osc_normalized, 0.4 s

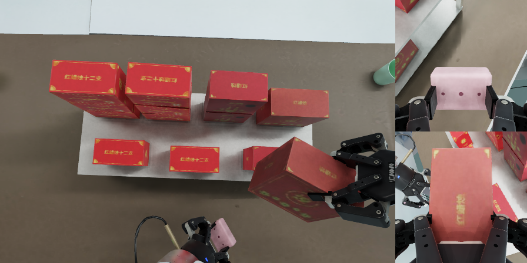R 453 -198 453, -8 65 -76, 82 -38 -42, 62. L 311 -56 263, 14 -45 -88, -85 -51 13, 54. Camera 473 13 876, 14 -3 -99, 1 -100 3

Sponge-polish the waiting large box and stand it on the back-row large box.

[0.527, -0.134, 0.030, -0.131, -0.353, 0.410, 0.49, -0.078, -0.394, -0.528, 0.263, 0.151, -0.011, 0.68]
